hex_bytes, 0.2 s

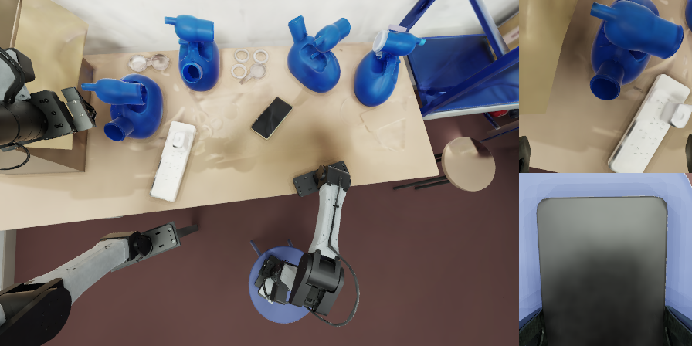R 134 998 -269, -17 95 -28, -85 0 52, 75. L -342 405 178, -16 88 46, 94 -1 34, 98. Camera 728, 9 98 19, 100 -9 0

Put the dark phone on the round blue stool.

7FD7FC830800800800A69800800800800800800000
